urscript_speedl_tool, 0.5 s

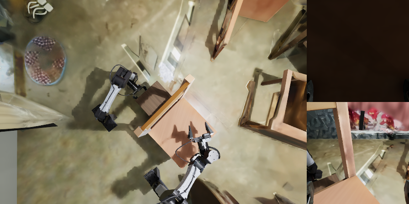R 266 1064 -57, -22 10 97, 98 2 22, 98. L -84 1517 177, 69 31 -65, 72 -23 66, 98. Camera 1667, 0 100 8, 100 0 0

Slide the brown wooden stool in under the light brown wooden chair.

speedl(in_tool([0.000, 0.000, 0.000, 0.00, 0.00, 0.00]), a=5) # right
rq_move(1) # right
speedl(in_tool([-0.016, -0.021, 0.049, -0.04, -0.02, 0.04]), a=5) # left
rq_move(0) # left
